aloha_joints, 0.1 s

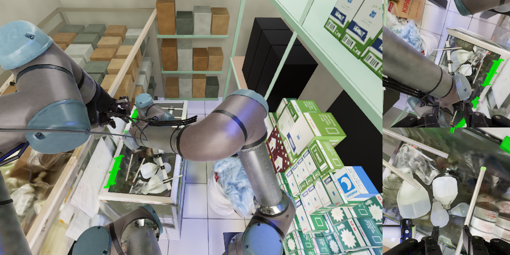R joints -40 -123 -91 -56 90 120, 524 160 47, 0 0 -100, 93 36 0, 36. L joints -61 -47 -99 -108 73 11, 279 172 483, 37 -13 -92, -24 94 -24, 36. Camera -110 -31 894, 66 -2 -75, -2 -100 1
[-1.071, -0.817, -1.735, -1.888, 1.272, 0.186, 0.42, -0.694, -2.148, -1.582, -0.978, 1.577, 2.091, 0.41]

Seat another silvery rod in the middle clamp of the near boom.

[-1.071, -0.817, -1.735, -1.888, 1.272, 0.186, 0.41, -0.616, -2.117, -1.634, -0.960, 1.579, 1.717, 0.41]
